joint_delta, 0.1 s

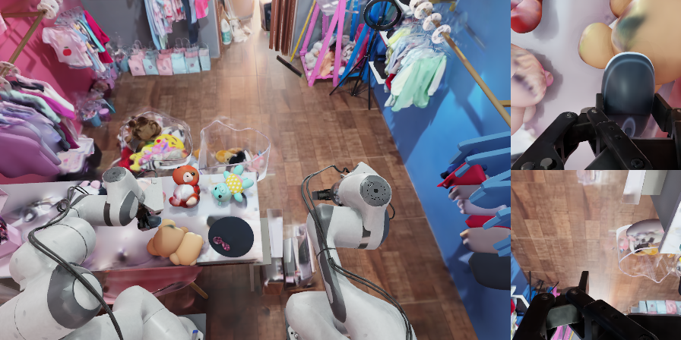R joints -4 -64 -8 -160 -4 126 -10, 345 -311 412, 48 0 -88, -1 100 0, 88. L joints -42 -22 61 -149 28 136 -105, 403 367 175, 1 -1 -100, -99 -17 0, 52. Camera -136 -31 1270, 57 -3 -82, -6 -100 0

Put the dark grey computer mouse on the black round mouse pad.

L496500486498496498484459
